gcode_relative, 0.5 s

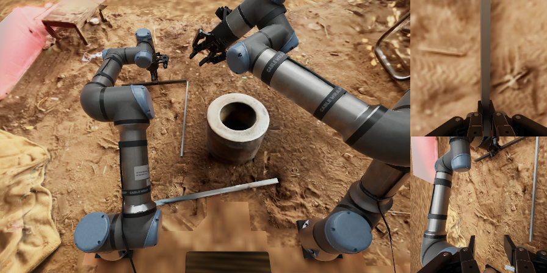R 543 73 442, 1 71 -71, 0 -71 -71, 44. L 852 343 35, 0 1 -100, -99 -12 0, 11. Camera -91 35 941, 52 1 -85, 0 -100 -1

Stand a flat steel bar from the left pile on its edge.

T1 G91 G1 X0.0 Y0.0 Z0.0 A0.0 B0.0 C0.0 S43.7
T2 G91 G1 X0.2 Y0.0 Z-4.4 A0.0 B0.0 C0.0 S0.0
